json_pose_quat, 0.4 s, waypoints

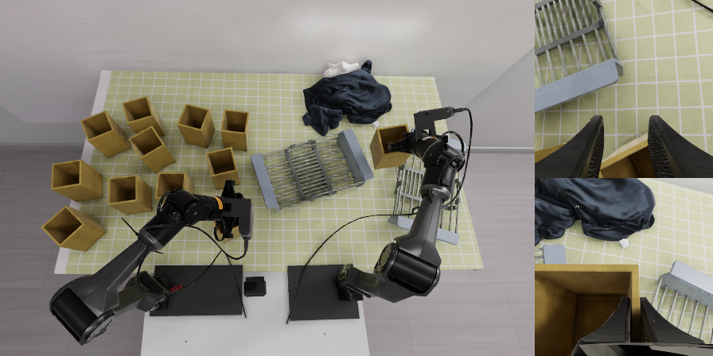R 387 -455 255, 64 -15 -75, 4 -97 23, 6. L 196 22 212, 16 -53 -83, -97 6 -23, 29. Camera 3 0 982, 35 -5 -94, -4 -100 4
{"right": {"position": [0.387, -0.455, 0.255], "rotation": [0.101, 0.934, 0.060, 0.338], "gripper": 0.006}, "left": {"position": [0.196, 0.022, 0.212], "rotation": [0.120, 0.633, -0.718, 0.263], "gripper": 0.029}}

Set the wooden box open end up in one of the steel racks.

{"right": {"position": [0.388, -0.615, 0.240], "rotation": [0.061, 0.940, -0.124, 0.311], "gripper": 0.000}, "left": {"position": [0.150, 0.086, 0.195], "rotation": [0.140, 0.781, -0.567, 0.220], "gripper": 0.030}}
